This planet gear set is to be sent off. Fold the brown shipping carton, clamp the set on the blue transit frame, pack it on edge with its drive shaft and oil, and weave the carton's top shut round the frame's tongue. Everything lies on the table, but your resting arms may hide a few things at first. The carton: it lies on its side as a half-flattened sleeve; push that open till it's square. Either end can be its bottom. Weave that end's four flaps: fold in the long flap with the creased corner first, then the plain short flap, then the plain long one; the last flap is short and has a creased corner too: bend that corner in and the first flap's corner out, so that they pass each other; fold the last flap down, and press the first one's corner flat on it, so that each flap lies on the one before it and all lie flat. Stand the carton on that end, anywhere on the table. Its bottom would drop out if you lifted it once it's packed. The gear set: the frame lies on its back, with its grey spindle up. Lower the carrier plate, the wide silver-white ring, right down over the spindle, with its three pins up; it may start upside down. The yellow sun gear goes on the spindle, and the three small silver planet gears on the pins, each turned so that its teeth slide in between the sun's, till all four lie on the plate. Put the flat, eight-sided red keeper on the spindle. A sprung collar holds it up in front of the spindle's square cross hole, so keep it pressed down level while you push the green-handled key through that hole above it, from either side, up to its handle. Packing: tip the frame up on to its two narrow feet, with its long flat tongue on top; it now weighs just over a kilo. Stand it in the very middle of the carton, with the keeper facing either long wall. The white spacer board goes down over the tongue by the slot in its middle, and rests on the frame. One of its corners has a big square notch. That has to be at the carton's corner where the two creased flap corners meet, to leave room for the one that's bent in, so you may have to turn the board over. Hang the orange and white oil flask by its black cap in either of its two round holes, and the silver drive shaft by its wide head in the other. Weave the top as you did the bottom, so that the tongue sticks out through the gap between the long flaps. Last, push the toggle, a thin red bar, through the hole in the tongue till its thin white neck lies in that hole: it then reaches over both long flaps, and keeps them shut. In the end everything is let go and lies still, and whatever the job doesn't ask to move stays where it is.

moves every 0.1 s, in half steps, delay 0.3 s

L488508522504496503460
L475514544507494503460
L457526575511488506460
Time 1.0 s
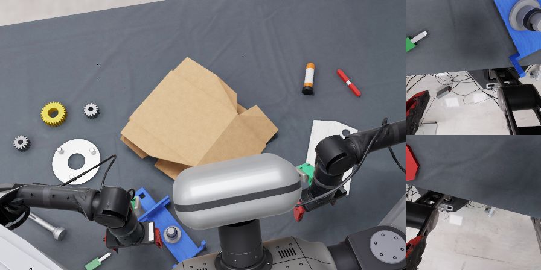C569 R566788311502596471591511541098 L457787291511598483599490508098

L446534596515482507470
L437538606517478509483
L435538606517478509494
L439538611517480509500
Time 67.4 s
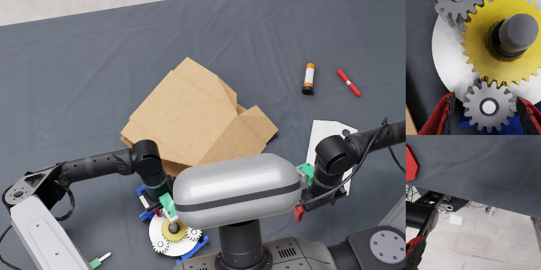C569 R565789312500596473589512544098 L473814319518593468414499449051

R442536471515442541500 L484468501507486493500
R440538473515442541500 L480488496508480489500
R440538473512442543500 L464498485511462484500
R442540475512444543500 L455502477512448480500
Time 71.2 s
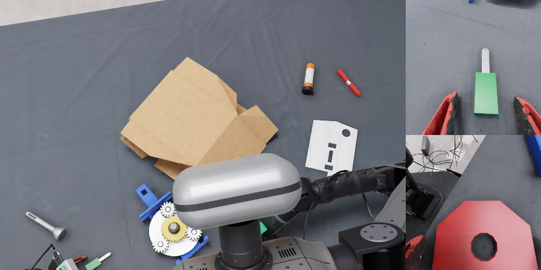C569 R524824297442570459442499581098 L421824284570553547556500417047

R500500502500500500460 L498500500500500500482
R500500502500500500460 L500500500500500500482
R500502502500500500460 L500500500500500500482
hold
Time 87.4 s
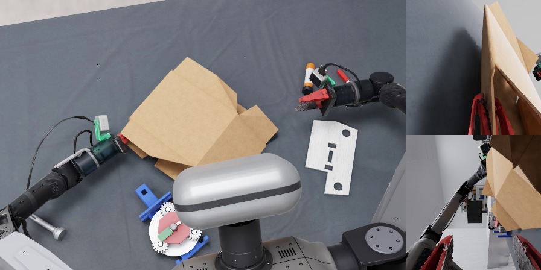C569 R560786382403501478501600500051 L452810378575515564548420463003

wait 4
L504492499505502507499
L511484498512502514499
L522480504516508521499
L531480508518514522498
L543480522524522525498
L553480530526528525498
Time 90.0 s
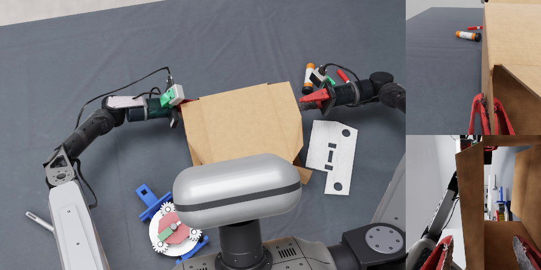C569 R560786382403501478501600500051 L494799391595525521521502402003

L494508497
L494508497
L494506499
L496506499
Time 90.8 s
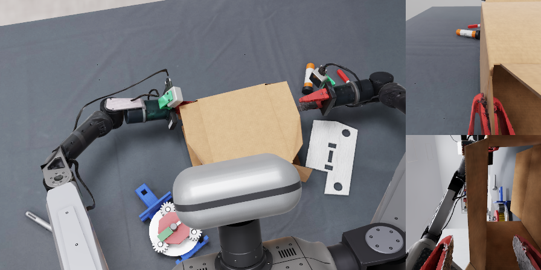C569 R560786382403501478501600500051 L493800390594526521521503402003

L500500500500500500520
L500500498500500500520
L500498500498500500514
hold
L502496498
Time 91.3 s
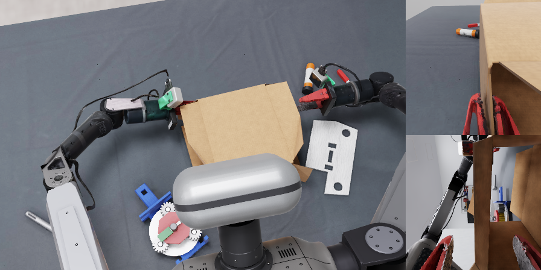C569 R560786382403501478501600500051 L492800390594526522521504402020

L502496500
hold
hold
hold
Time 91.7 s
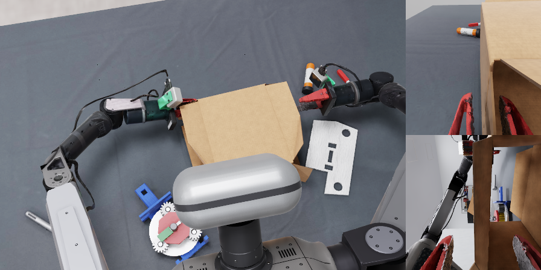C569 R560786382403501478501600500051 L492801390594526522522504402022

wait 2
R487500495500496500500 L477490494
R475500493502494500500 L451480489500500498500
R450506487 L421476487
R428512481 L406476489
R427512478 L421484485502494498500
R437512480 L440492483503494496500
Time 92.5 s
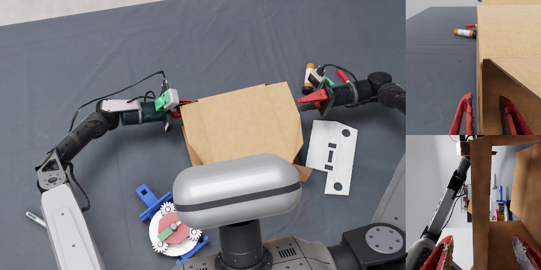C569 R558786382403501477501600500051 L489799388594526520520503402022

R456510486 L450498454506488491500
R470508488 L452500428509482483500
R483506493 L446514384503476482479
R491502494 L439524360497468483479
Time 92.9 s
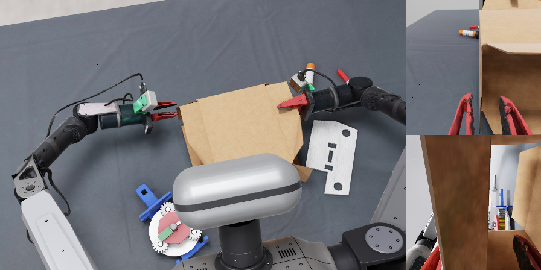C569 R544788379403501476501600500051 L477794384595521525524507403022

R496502497 L450526344487468492491
R496502497 L462532342480470500500
R496502497 L488528347478480508500
R496502497 L507528353473488511500
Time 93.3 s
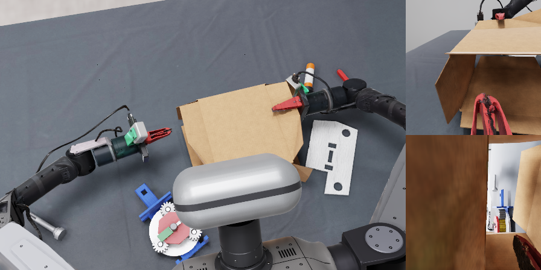C569 R543789378403501476501600500051 L473792365592509539538508408000

L530526369477500516500
L549526381476512520500
L569522403486526520500
L586518418493536517500
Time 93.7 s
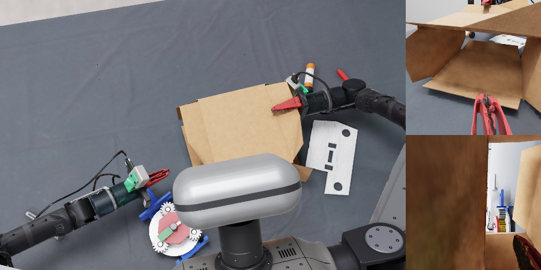C569 R542789378403500476500600500051 L475797335586522547548500412000

L586518443492536513500
L580510462499534508500
L550502485500518502500
L525496498500506498500
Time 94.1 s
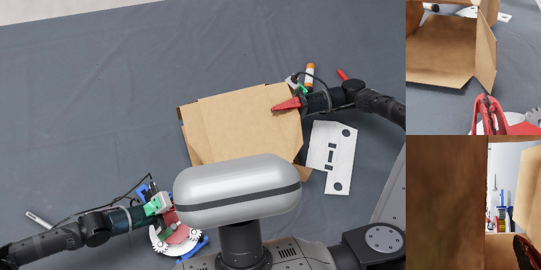C569 R542789378403501476501600500051 L488803318588538527530499405000

L506498501
hold
hold
hold
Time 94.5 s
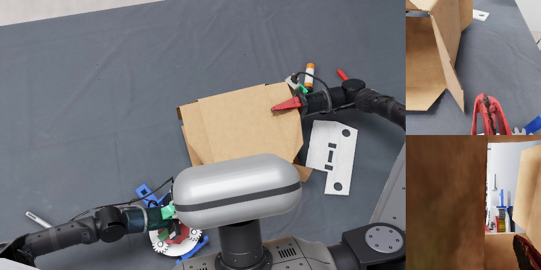C569 R542789378403501476501600500051 L494803316590539520522499402000

R500498500500500500460
R500498500500500500460
R500498498500500500463
R502500500500500500481
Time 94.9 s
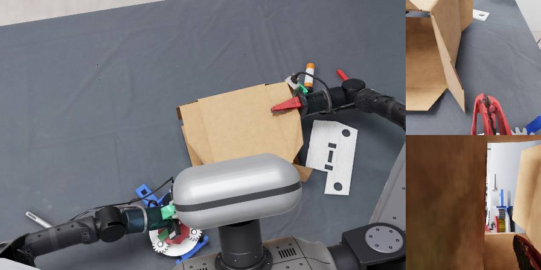C569 R542789378403501476501600500044 L494803316590539520522499402000

R502506498500500498494
hold
hold
hold
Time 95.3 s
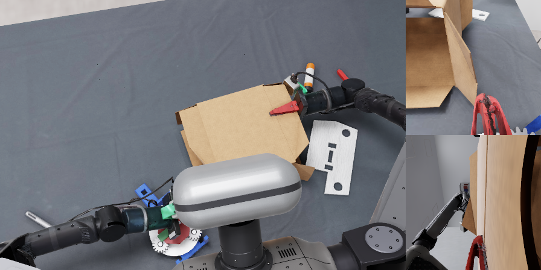C569 R542789378403500475500600501003 L494803316590539520522499402000

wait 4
L521488488500496500500
L541476477500492500500
L553466475503492496500
L555470480501494496500
L537484499
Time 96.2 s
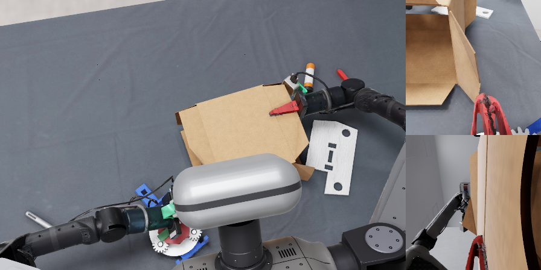C569 R542789378403500475500600501003 L495802316589541523526499403000

L522494514501500496500
L502498535
L491496547502500500500
L483490558
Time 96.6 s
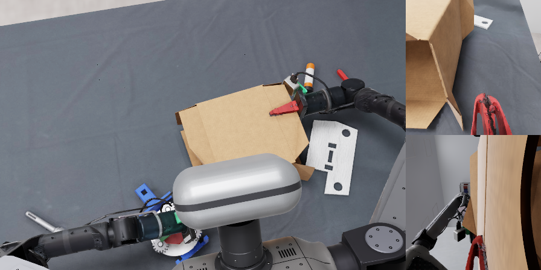C569 R542789378403500475500600501003 L503799315588540527529499404000

L480486561
L480480563
L482476564
L494482556
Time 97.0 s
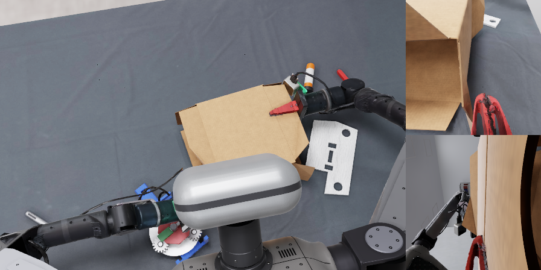C569 R542789378403500475500600501003 L500799324588540526529498404000

L503492549
L521510530
L534522516
L530516504
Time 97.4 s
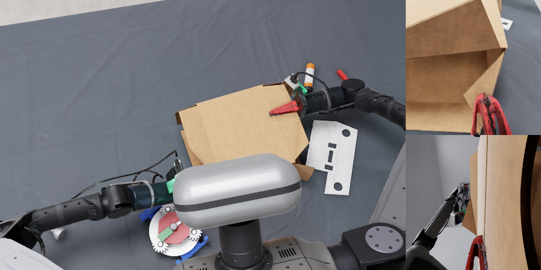C569 R542789378403500475500600501003 L497797334587541527530499405000

L519506495
L492486490
L468472486
L450476485
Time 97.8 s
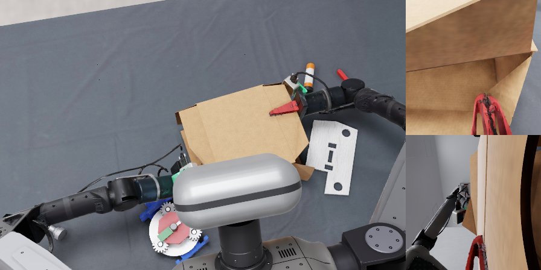C569 R542789378403500475500600501003 L500800337587541527530500405000

L439490489
L456498494
L480500498
L494498499
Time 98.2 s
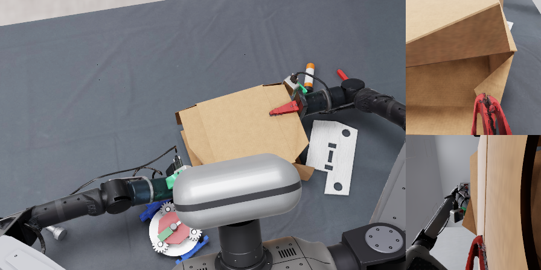C569 R542789378403500475500600501003 L496796334588539526528500404000

L502496498
L502496498
L502496498
hold
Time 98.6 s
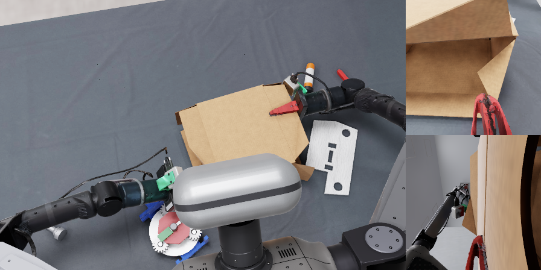C569 R542789378403500475500600501003 L491797334588540527529499404000

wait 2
L496478489
L490456478
L481442484
L474442495
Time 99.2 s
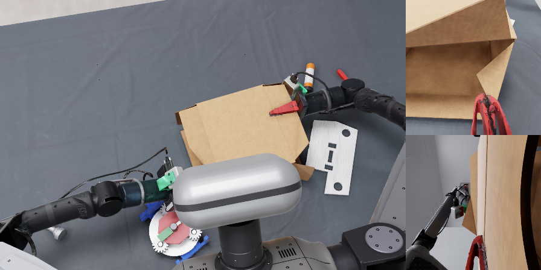C569 R542789378403500475500600501003 L492795333588539527529499404000

L474450520
L475458536503498505500
L480464565
L486466585
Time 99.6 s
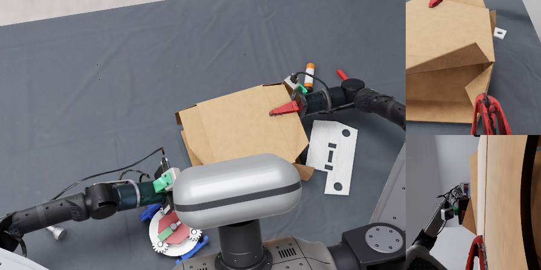C569 R542789378403500475500600501003 L490784330589538526529498404000

L494472607
L503478616
L508484621
L512486620
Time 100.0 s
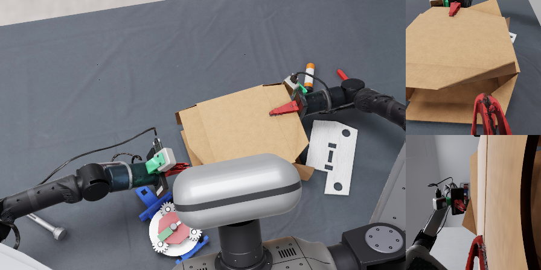C569 R542789378403500475500600501003 L486779344588540527530499405000

L515488594
L516490568
L514510533
L510526512498502498500
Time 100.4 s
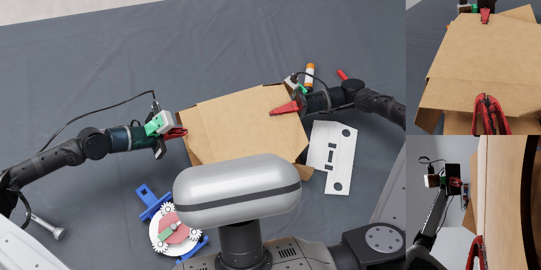C569 R542789378403500475500600501003 L485778367587540529531499405000

L503548496
L493566493
L496578491
L503580493
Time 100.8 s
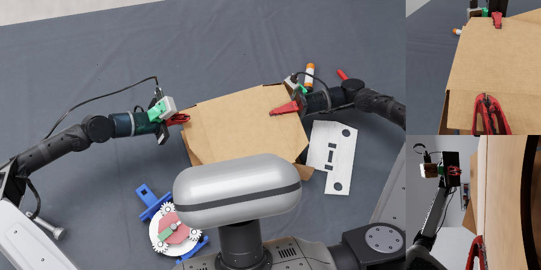C569 R542789378403500475500600501003 L486780372588539528530501405000

L523576496
L538572501
L552556506
L560542505
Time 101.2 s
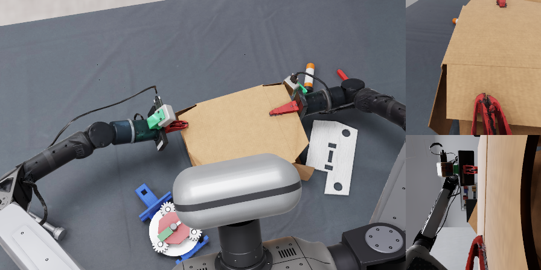C569 R542789378403500475500600501003 L485791372588539528530501405000

L547522501
L527510495
L486506485500500500500
L454504475
